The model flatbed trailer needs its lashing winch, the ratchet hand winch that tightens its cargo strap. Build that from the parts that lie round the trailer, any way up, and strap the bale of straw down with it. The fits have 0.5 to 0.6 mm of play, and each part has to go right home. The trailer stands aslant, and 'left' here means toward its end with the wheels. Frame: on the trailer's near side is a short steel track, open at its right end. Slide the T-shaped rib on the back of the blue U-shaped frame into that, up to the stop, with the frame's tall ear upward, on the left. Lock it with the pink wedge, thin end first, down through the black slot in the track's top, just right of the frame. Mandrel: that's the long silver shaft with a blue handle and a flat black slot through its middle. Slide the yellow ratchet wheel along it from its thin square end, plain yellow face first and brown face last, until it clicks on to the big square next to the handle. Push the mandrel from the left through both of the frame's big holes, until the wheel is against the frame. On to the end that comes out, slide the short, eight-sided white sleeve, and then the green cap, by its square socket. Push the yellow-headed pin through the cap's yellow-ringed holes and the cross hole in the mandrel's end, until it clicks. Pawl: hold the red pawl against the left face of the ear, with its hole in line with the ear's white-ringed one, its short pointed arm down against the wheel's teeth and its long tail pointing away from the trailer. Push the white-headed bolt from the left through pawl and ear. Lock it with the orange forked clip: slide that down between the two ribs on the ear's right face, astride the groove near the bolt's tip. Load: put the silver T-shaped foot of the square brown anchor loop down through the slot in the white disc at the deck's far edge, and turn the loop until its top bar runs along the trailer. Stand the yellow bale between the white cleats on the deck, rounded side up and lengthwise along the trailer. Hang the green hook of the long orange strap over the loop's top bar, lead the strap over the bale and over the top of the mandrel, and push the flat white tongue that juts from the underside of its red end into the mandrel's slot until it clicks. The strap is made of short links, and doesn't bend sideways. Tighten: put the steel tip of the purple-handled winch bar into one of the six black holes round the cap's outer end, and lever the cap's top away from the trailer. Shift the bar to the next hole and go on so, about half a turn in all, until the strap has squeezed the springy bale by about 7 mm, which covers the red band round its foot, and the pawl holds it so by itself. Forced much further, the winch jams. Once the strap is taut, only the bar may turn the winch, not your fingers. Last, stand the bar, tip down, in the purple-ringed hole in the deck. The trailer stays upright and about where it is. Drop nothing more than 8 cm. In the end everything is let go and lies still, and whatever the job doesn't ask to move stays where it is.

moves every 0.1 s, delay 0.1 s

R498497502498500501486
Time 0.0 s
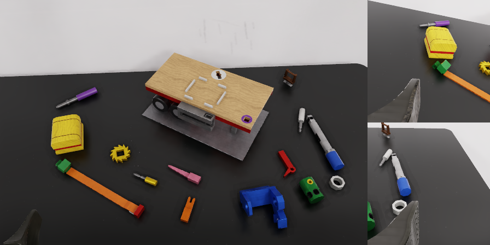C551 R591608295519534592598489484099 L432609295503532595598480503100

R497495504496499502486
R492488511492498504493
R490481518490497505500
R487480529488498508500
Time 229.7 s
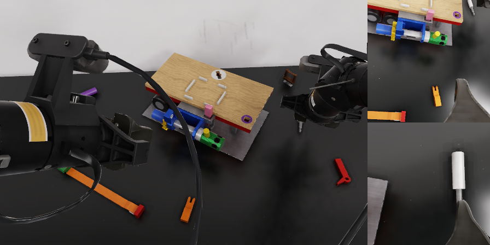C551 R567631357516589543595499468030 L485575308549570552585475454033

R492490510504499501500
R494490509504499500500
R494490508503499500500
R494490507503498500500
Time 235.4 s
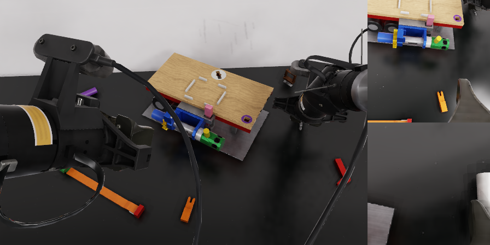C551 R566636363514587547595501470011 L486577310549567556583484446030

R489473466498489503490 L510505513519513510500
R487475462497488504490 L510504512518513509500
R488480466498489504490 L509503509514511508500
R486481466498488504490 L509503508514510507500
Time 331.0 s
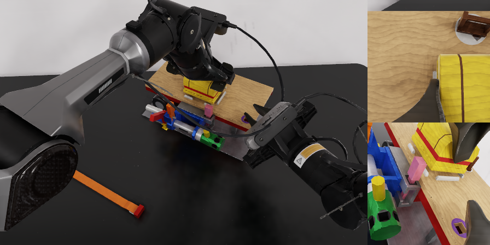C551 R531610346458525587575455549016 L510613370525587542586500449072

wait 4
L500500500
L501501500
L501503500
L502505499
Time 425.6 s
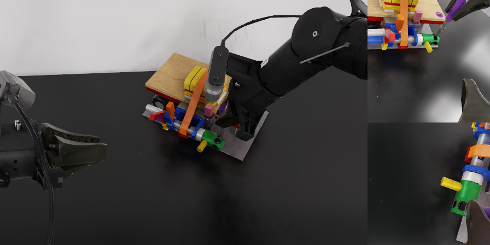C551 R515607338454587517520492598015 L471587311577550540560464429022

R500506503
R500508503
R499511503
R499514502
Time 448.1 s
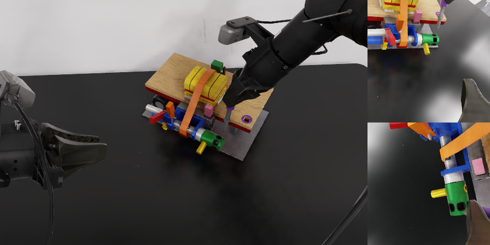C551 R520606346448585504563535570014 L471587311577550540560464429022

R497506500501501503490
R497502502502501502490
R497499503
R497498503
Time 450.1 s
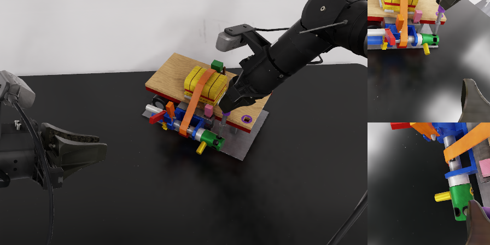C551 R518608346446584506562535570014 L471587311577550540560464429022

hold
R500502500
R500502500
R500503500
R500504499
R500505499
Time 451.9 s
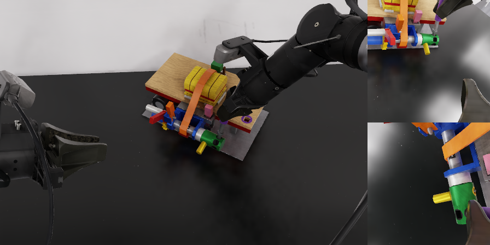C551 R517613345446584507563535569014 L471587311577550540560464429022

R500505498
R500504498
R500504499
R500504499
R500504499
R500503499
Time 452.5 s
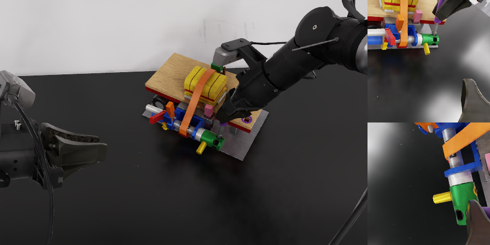C551 R517614345446584506563535569015 L471587311577550540560464429022

hold
hold
hold
R500500498502498499490
R499499497506496497490
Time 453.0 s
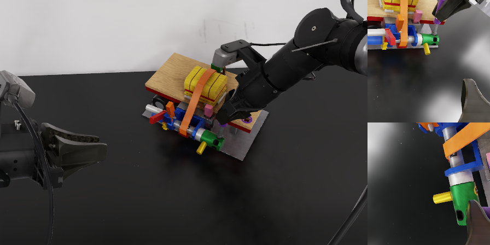C551 R517615345446584506563535570014 L471587311577550540560464429022

R497497495512493494490
R497496494517491492490
R496496493519489490490
R496496492520489489490
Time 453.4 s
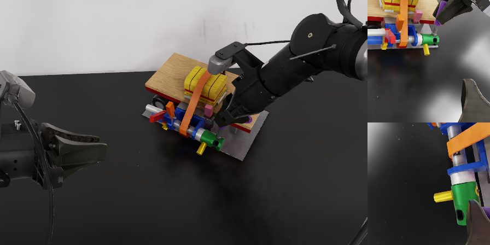C551 R516614343450586514559521578014 L471587311577550540560464429022

R496497492520489489490
R496498492520489489490
R496498492519488488490
R496499491519488487490
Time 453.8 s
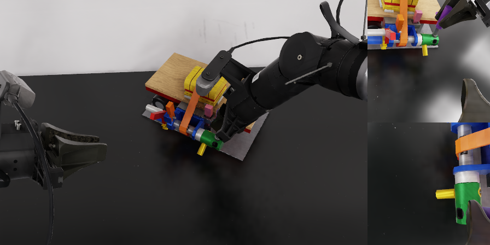C551 R514614340458587527549497587014 L471587311577550540560464429022

R496500491518489487490
R496500491518490487490
R496501492517490487490
R496502492517490486490
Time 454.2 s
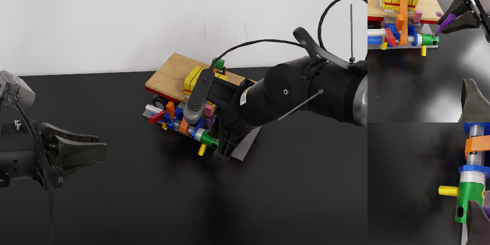C551 R512614337467586539534473590014 L471587311577550540560464429022

R496503492516490486490
R496504491516491485490
R497505492516491485490
R497506492515492484490
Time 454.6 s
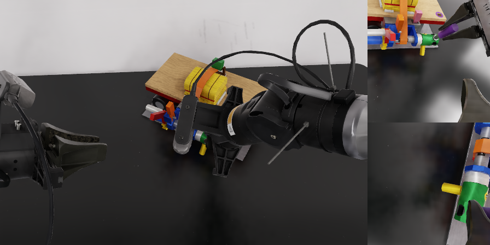C551 R510615335476583550517452586015 L471587311577550540560464429022

R498506492515492484490
R498506493515493483490
R499508494515494482490
R499508495515494482490
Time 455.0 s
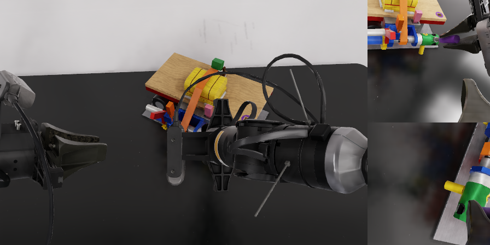C551 R509617332485577562498437578015 L471587311577550540560464429022

R499508496515495482490
R499509496515495482490
R498509496514495481490
R498509496514496481490
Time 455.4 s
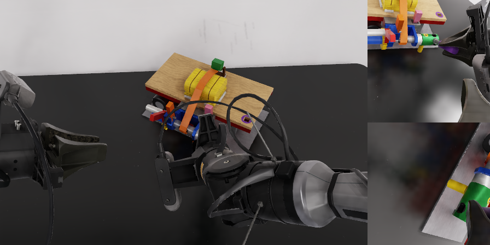C551 R508620330494569572478429567015 L471587311577550540560464429022

R499509497514496481490
R499509498513497483490
R499507499510498488490
R499506499509499488490
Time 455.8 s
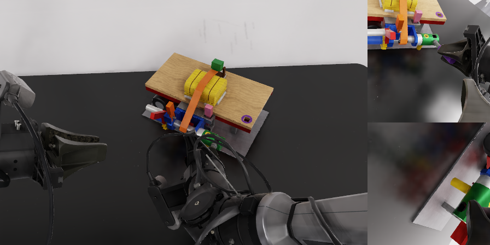C551 R508623329503559580460427555015 L471587311577550540560464429022

R499507499510499487490
R499506499509499488490
R499505500508499489490
R499505500507500491490
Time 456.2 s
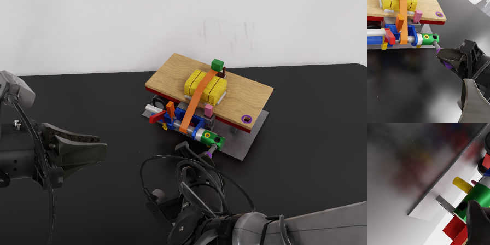C551 R508625329509551585449429548015 L471587311577550540560464429022

R499503500506500494490
R499502500504500497490
hold
hold
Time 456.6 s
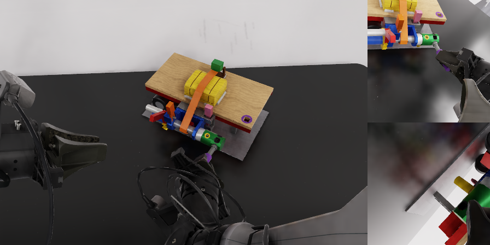C551 R508625329512547587444430545015 L471587311577550540560464429022

hold
hold
hold
hold
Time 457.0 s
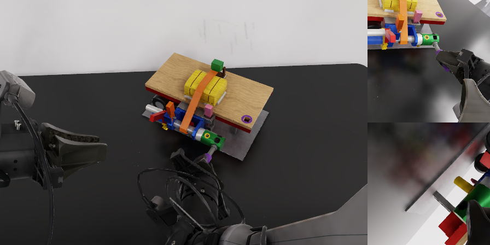C551 R508626329512546588445430545015 L471587311577550540560464429022

hold
hold
R500498501498501503490
R500497501496501506490
R500495502493502511490
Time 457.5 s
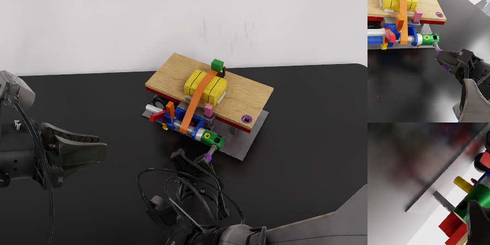C551 R507626329512547588445429545015 L471587311577550540560464429022

R500492501490502516490
R500491501488502519490
R501491501487502519490
R501491502487502519490
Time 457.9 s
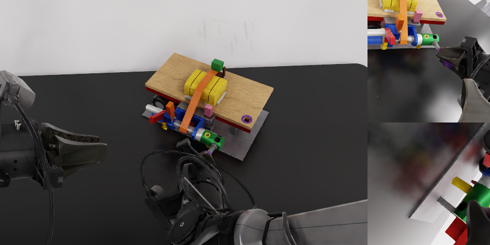C551 R507623329506557582460426554015 L471587311577550540560464429022

R501491502488502518490
R501492502490502514490
R501493501492501511490
R501495500495500507490
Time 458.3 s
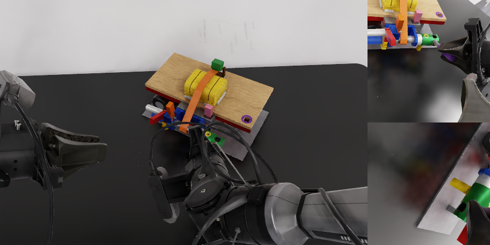C551 R508621330498566575474427563015 L471587311577550540560464429022

R500496500497500504490
R501497500
R501497500
R501497500
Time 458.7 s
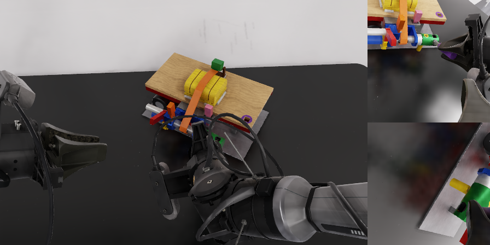C551 R508621330497567574476428565015 L471587311577550540560464429022

R501497500
R501497500
R501498500
R501498500
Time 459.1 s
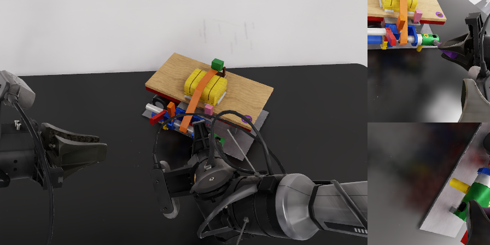C551 R508621330497568573477428566014 L471587311577550540560464429022

hold
hold
hold
hold
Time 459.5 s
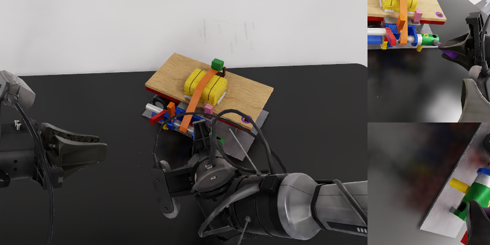C551 R508620330496568573477428566014 L471587311577550540560464429022

R499498498
R497497497
R496496495
R496494494
R496494494
R495494494
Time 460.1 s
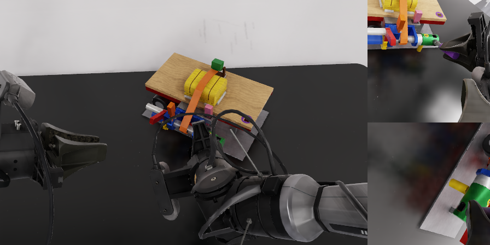C551 R507619329496568573476428566014 L471587311577550540560464429022

R495494494500501501490
R495494494
R495493494
R495493493
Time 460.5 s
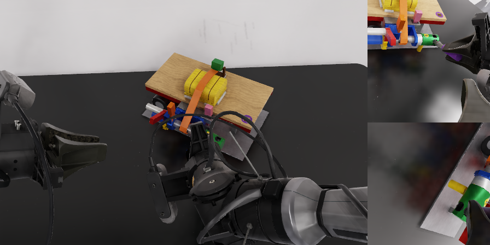C551 R506618327495568573477428566014 L471587311577550540560464429022

R495493493
R495493493
R495493493
R495493495
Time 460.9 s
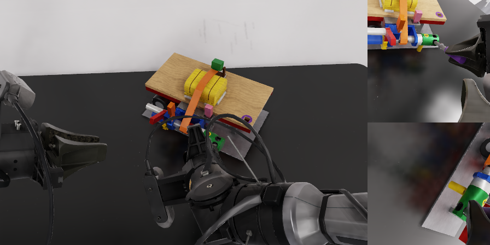C551 R505617325495569572477429566014 L471587311577550540560464429022

R496492496
R497490498
R498491499
R498492501
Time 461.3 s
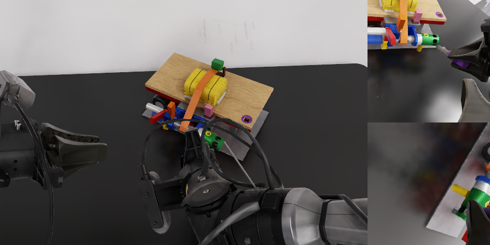C551 R504617323495570572477429567014 L471587311577550540560464429022

R499492502
R499493502
R499493502
R499493503
R500494502
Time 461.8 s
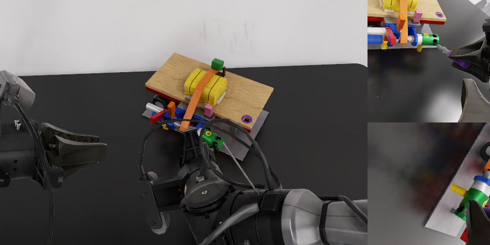C551 R504616323495569572477429566015 L471587311577550540560464429022

R500497501
hold
hold
hold
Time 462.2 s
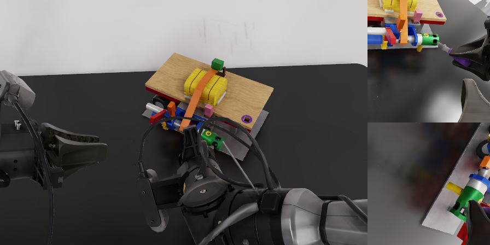C551 R504615323496568573478428566015 L471587311577550540560464429022

hold
R502496502499501502490
R503492504498503503490
R506482507496507507490
R510474511495510509490
R515467514493514512490
R517465515492515514490
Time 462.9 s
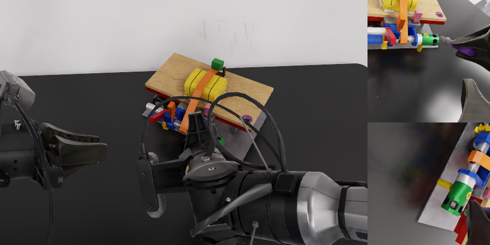C551 R505607326496571570491430571015 L471587311577550540560464429022

R518467515491516516490
R518469515490516516490
R517473515490516516490
R517476515490516516490
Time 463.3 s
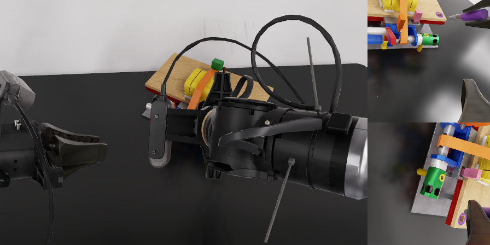C551 R511596331495577564517438576015 L471587311577550540560464429022

R516480515491516517490
R516483515491516517490
R514488516491516517490
R514491516491516517490
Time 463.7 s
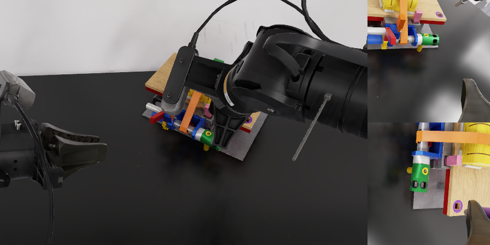C551 R517590336493582557541451576015 L471587311577550540560464429022

R514495516491516517490
R514499517491516518490
R513504517492516518490
R512508518492516517490
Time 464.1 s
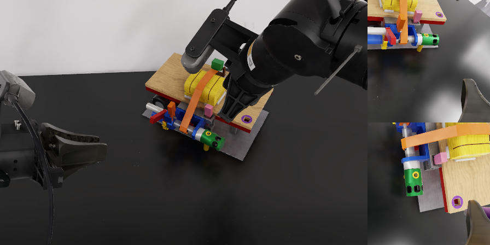C551 R523589340488586550563467571015 L471587311577550540560464429022

R510511519492516517490
R509514520492516517490
R508516520493515517490
R508517519494514516490
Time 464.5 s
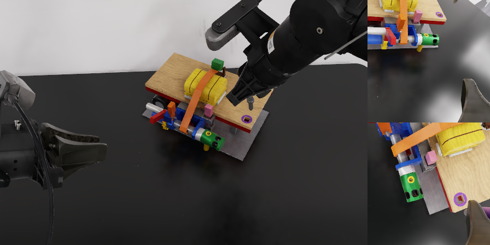C551 R527592345482588545578485561015 L471587311577550540560464429022

R505514514497510511490
R504516511497508508490
R503517510497507507490
R503517510498507507490
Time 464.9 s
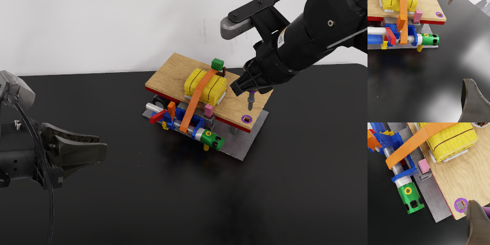C551 R529595348477587543584495554014 L471587311577550540560464429022

R502514508498505505490
R502514507499504504490
R502514506499503503490
R502515506500503503490
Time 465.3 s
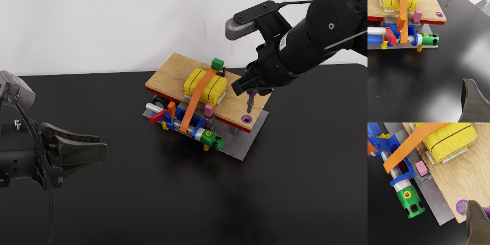C551 R529597349476587542586499551014 L471587311577550540560464429022

R501513506500503502490
R501512505
R501511505
R501510505
